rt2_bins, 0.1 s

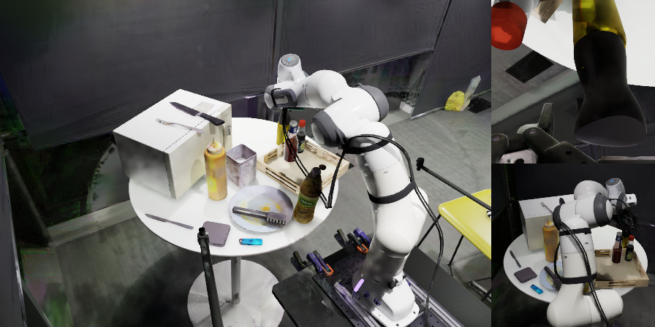R 771 -150 208, 39 -30 -87, 62 78 1, 89. Camera -372 732 1031, 67 -39 -63, -50 -86 0

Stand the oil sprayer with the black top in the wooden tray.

0 128 129 128 128 128 128 0
